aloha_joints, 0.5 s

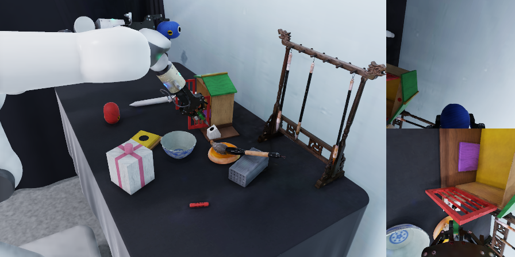R joints 87 6 -110 -63 41 58 17, 597 -26 104, 54 -7 -84, 83 -10 55, 9. L joints -18 23 21 -118 -124 -36 32, 564 173 334, 99 -9 -12, 14 31 94, 56. Camera 178 -813 621, 38 75 -54, 90 -45 0
[-0.314, 0.407, 0.364, -2.061, -2.157, -0.625, 0.563, 0.81, 1.523, 0.103, -1.919, -1.107, 0.715, 1.012, 0.292, 0.12]

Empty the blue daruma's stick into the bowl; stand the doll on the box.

[-0.314, 0.407, 0.364, -2.061, -2.157, -0.625, 0.563, 0.66, 1.510, 0.071, -1.960, -1.039, 0.743, 0.962, 0.287, 0.00]
